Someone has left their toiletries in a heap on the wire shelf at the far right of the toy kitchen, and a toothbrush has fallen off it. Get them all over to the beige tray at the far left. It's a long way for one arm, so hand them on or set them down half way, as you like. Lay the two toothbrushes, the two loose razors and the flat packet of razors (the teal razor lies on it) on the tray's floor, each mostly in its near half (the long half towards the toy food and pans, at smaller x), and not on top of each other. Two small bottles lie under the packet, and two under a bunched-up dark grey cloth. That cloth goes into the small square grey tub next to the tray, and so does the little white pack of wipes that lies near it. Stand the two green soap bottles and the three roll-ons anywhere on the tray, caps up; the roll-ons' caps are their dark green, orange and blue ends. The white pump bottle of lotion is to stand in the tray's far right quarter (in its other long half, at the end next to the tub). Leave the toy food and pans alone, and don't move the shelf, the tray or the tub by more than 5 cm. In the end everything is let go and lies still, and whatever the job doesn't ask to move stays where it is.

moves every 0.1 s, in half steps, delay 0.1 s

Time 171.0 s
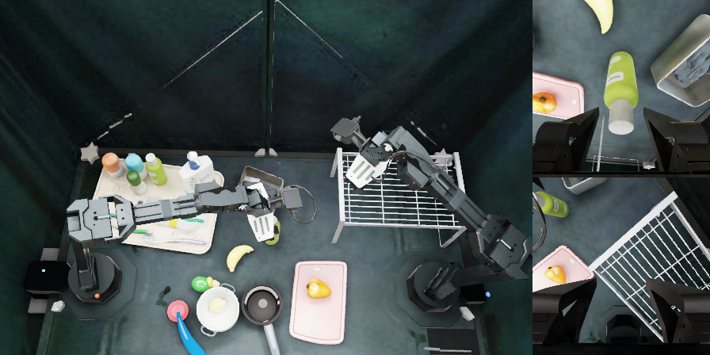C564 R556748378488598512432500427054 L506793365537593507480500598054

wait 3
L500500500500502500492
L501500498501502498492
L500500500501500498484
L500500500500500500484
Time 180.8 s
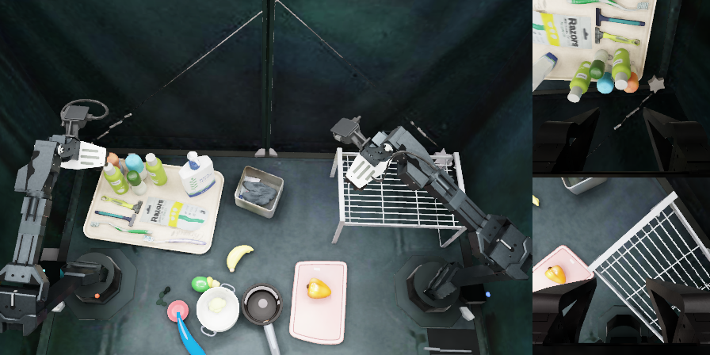C564 R556748378488598512432500427054 L389760395504593537400500510054

hold
hold
hold
hold
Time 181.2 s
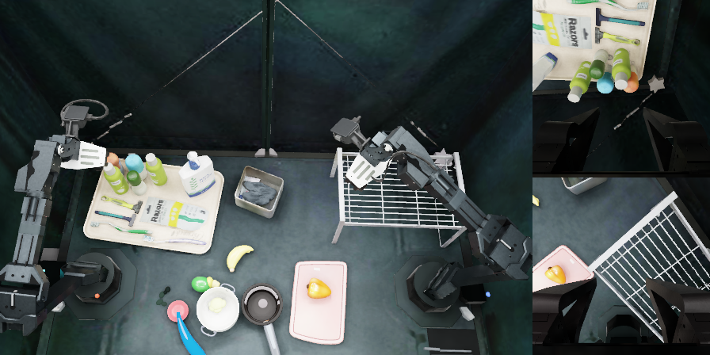C564 R556748378488598512432500427054 L389760395504593537401500510054

hold
hold
hold
hold
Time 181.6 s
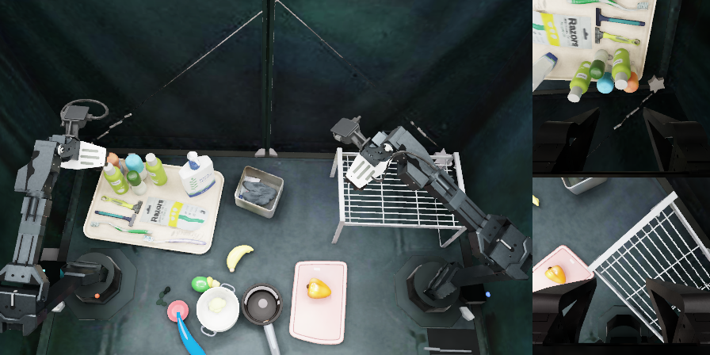C564 R556748378488598512432500427054 L389760395504593537401500510054

hold
hold
hold
hold
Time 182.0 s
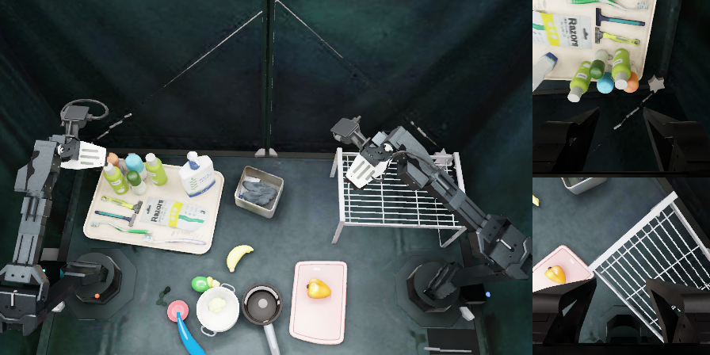C564 R556748378488598512432500427054 L389760395504593537401500510054

done
